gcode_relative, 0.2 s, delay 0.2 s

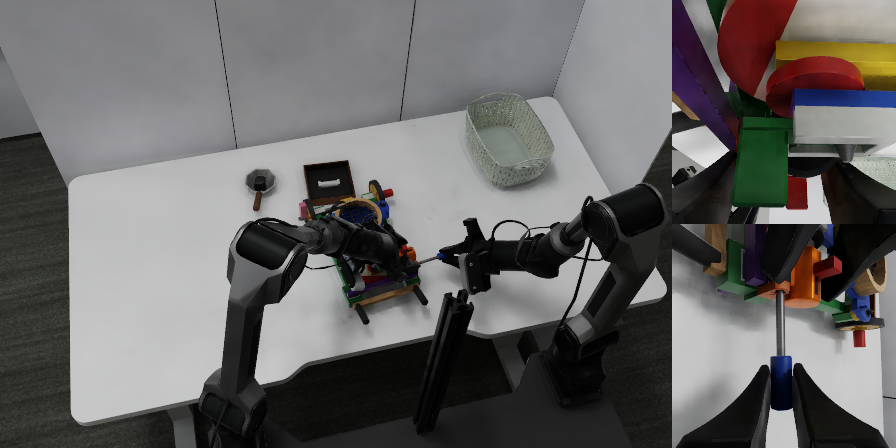R 261 -150 69, 55 57 -61, 69 10 71, 13. L 273 -68 73, 11 -71 -70, 99 17 -1, 52. Camera -433 230 1231, 57 -12 -81, -21 -98 0

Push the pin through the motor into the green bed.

T1 G91 G1 X-0.3 Y4.4 Z-0.1 A0.0 B0.0 C0.0 S0.0
T2 G91 G1 X0.0 Y0.0 Z0.0 A0.0 B0.0 C0.0 S52.0
